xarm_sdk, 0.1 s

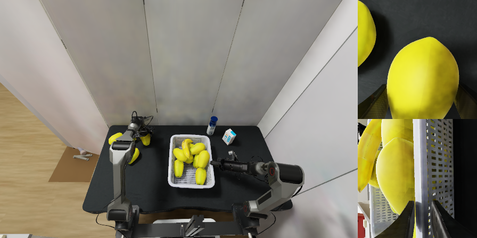R 260 -166 104, 38 77 -52, -3 -55 -83, 14. L 490 272 47, 14 -5 -99, 43 -90 10, 68. Camera -125 70 977, 64 -3 -76, -2 -100 3
right.set_servo_cartesian([260.2, -166.2, 103.6, -122.1, -10.5, -19.7])
right.set_gripper_position(121)
left.set_servo_cartesian([490.1, 271.9, 46.8, 174.0, -5.7, 26.0])
left.set_gripper_position(576)

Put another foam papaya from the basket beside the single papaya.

right.set_servo_cartesian([260.1, -167.7, 101.7, -122.6, -10.1, -20.1])
right.set_gripper_position(47)
left.set_servo_cartesian([491.0, 273.0, 40.2, 173.9, -5.8, 26.0])
left.set_gripper_position(380)
